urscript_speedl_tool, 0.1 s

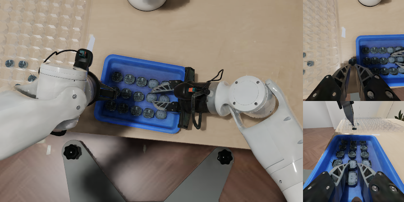R 29 853 164, -81 58 11, 13 0 99, 25. L -128 800 180, 6 96 28, 98 0 -20, 8. Camera 869, 2 98 18, 100 -2 0

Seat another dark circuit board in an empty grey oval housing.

speedl(in_tool([0.000, 0.000, 0.000, 0.00, 0.00, 0.00]), a=5) # right
rq_move(192) # right
speedl(in_tool([0.011, 0.246, 0.006, 0.00, 0.00, 0.00]), a=5) # left
rq_move(244) # left
